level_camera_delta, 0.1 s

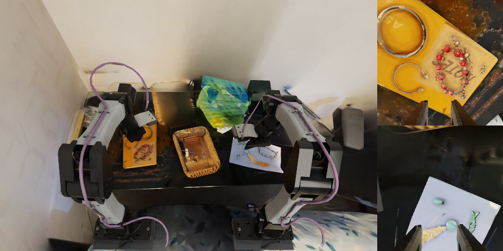R 233 769 382, -36 93 -7, -15 2 99, 28. L -190 766 408, 8 99 5, 63 -1 -78, 18. Camera 893, 1 86 52, 100 -1 0

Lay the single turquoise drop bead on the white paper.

R499495498500500500499 L500500500500500500499
